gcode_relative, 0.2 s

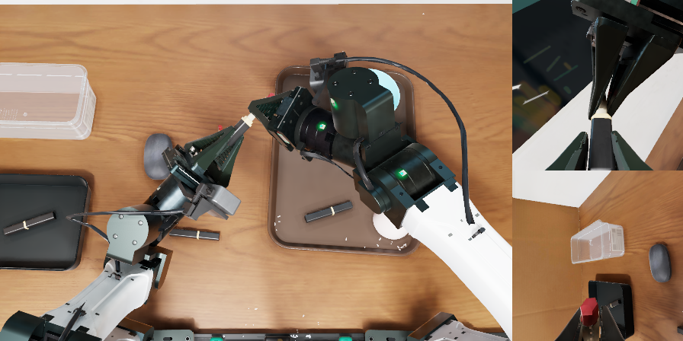R 332 39 311, 51 74 -43, -8 -46 -88, 9. L 294 75 297, 65 -69 31, -33 -63 -71, 14. Camera 26 42 908, 34 0 -94, 0 -100 0

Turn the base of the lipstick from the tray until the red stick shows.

T1 G91 G1 X0.0 Y0.0 Z0.0 A0.0 B0.0 C0.0 S2.9
T2 G91 G1 X-0.1 Y-0.5 Z-0.1 A15.1 B-16.9 C5.0 S0.0
